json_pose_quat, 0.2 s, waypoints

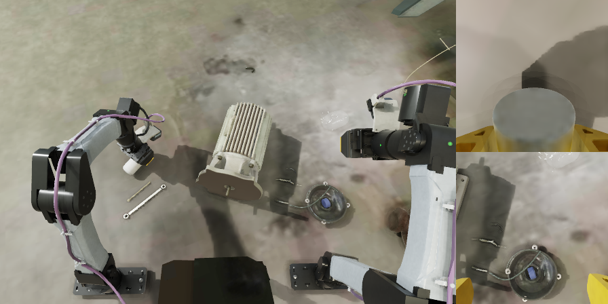R 276 -352 326, 50 -1 -87, 0 -100 1, 69. L 392 266 42, 6 -4 -100, -62 -79 -1, 42. Camera -26 -16 886, 45 -2 -89, -2 -100 1
{"right": {"position": [0.276, -0.352, 0.326], "rotation": [0.004, 0.966, 0.002, 0.258], "gripper": 0.069}, "left": {"position": [0.392, 0.266, 0.042], "rotation": [0.009, 0.944, -0.327, 0.035], "gripper": 0.042}}

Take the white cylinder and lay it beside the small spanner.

{"right": {"position": [0.271, -0.354, 0.325], "rotation": [0.001, 0.969, -0.001, 0.248], "gripper": 0.070}, "left": {"position": [0.375, 0.273, 0.029], "rotation": [0.003, 0.947, -0.323, 0.002], "gripper": 0.037}}
